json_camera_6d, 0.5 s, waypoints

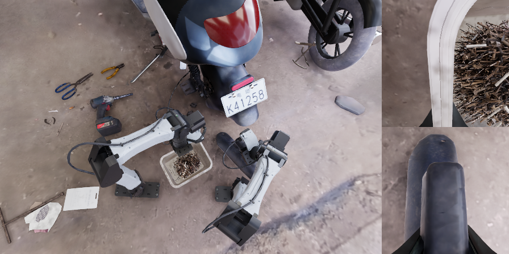R 237 99 863, -25 -6 97, 84 -50 18, 30. L -44 98 841, 0 46 89, 50 77 -40, 6. Camera 951, -1 -45 -89
{"right": {"position": [0.237, 0.099, 0.863], "rotation": [-0.476, -0.862, -0.174, 0.844, -0.503, 0.185], "gripper": 0.030}, "left": {"position": [-0.044, 0.098, 0.841], "rotation": [0.868, -0.441, 0.230, 0.497, 0.772, -0.395], "gripper": 0.006}}

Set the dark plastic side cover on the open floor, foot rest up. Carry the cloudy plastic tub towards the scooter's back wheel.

{"right": {"position": [0.291, 0.094, 0.855], "rotation": [-0.309, -0.934, -0.178, 0.907, -0.346, 0.242], "gripper": 0.000}, "left": {"position": [-0.018, 0.126, 0.883], "rotation": [0.890, -0.403, 0.212, 0.455, 0.796, -0.400], "gripper": 0.000}}
